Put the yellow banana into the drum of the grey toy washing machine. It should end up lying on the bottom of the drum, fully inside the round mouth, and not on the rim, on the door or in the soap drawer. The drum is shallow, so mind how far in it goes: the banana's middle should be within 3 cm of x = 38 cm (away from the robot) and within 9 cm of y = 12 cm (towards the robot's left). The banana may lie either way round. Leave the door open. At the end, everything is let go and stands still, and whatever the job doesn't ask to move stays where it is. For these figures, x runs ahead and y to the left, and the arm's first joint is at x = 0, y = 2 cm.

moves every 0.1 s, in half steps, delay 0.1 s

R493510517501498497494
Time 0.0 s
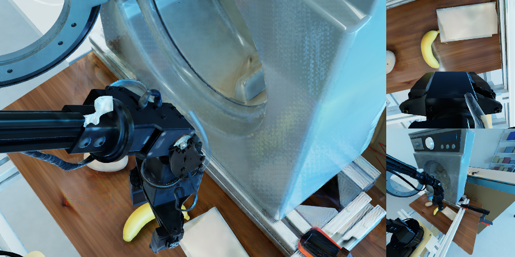C558 R488640308485599492458501591050

R493518541506494494494
R488542557512484487500
R483564565517480481500
R483560548511482488500
R486548528506486492500
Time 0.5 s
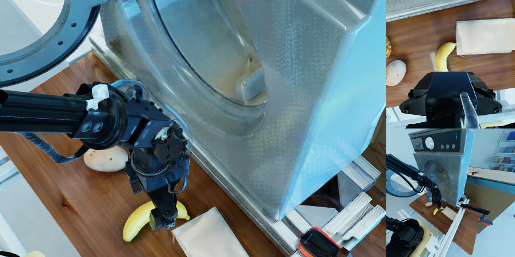C558 R486648317496600498452499587045

R495526517504494494500
R497510510
R501500508
R501500508
R501500510
R501500508
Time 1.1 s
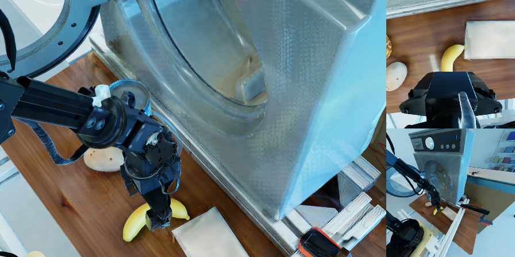C558 R485653319497600500449499586045

R500500506
R499500504
hold
hold
hold
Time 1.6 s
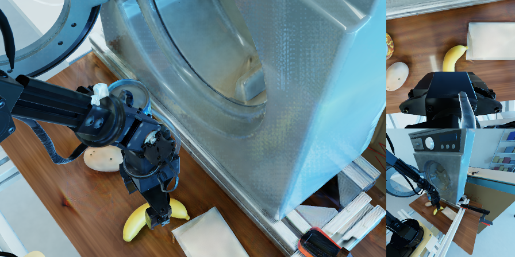C558 R485653320498600500448499586045

hold
R501518502
R501538502
R497548499
R495546498
R495538498
R495532498
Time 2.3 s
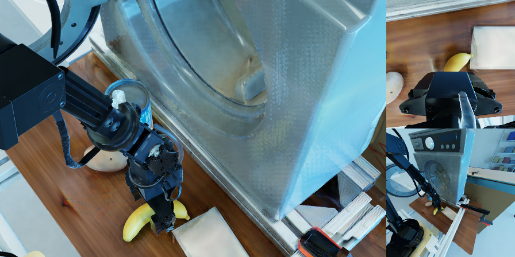C558 R485663321499600501448498586045

R495518498499498503460
R497506499499498503460
R500500500501500502469
R500498500500500500479
R499500498500500500479
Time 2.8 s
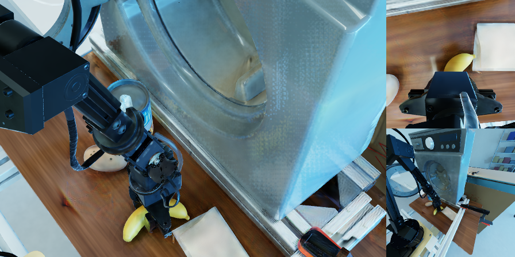C558 R485665321498600501448498586021

R499500498500500500479
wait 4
R505472507502500499490
R508446516503500497490
R508410529518528496490
R507386538530554496490
R506380553539568495490
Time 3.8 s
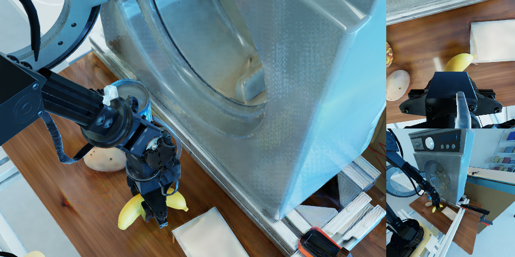C558 R485654323498600505460494591021

R506384559539570497490
R509400575539568497490
R513412591540568494490
R529440600537568496490
R545460603535566496490
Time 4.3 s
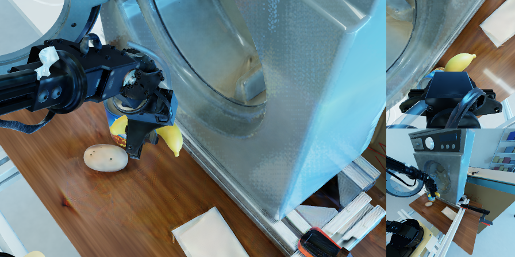C558 R488632339514594531525466591021

R569480601533562497490
R582498596527554499490
R575510582515530499490
R564518567506508500490
R545522544
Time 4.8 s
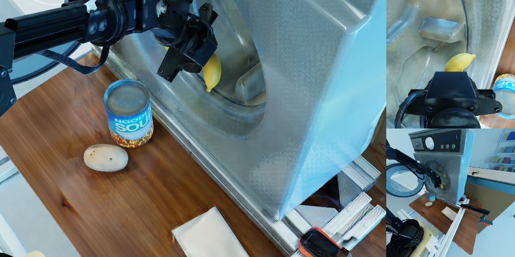C558 R504630364532586540557449564021

R536522525
R521512512
R512500504
R509496501
R508494504
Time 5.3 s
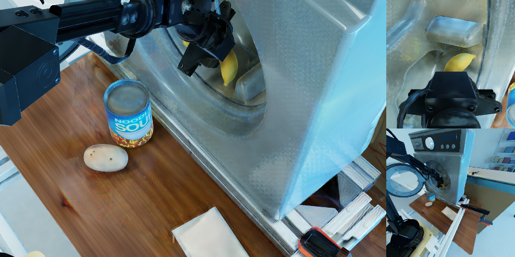C558 R507634366532586540558449564021

R507494502
R507494502
R506496500
R504498501
hold
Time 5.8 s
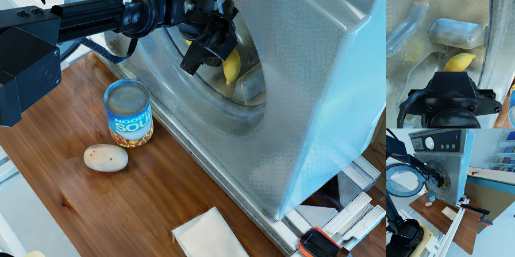C558 R508633367532585541558448563021

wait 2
R499496498500500500517
R499492496500500500517
R490486489500500500514
R480480479
R462470463
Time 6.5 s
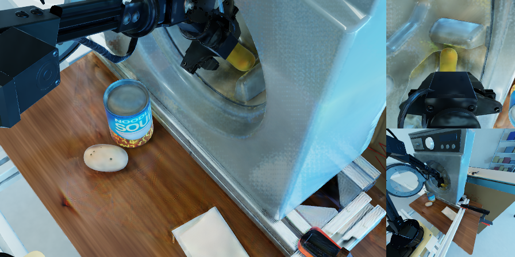C558 R508631366533585542557447562036

R445468447497498499500
R426474428
R409478422
R422490434
R445494451
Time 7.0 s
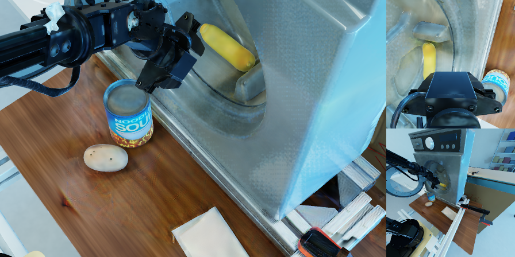C558 R495624352534584542558446561036

R468500475
R483502489
R492504494
R494504494
R494504494
R494504494
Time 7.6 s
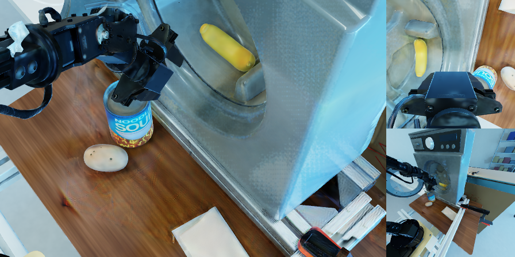C558 R490624348534584542558446562036

R494502496
R497500497
hold
hold
hold
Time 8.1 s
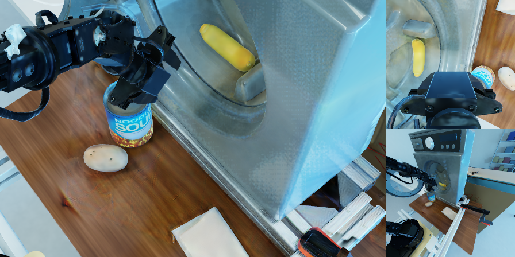C558 R490624347533585541558447562036

hold
hold
hold
hold
hold
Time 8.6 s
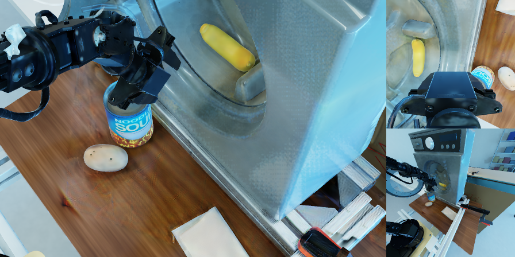C558 R490624347533585541558447562036

hold
hold
hold
hold
hold
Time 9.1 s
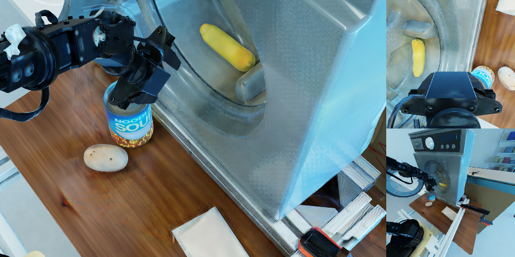C558 R490624347533585541558447562036

done
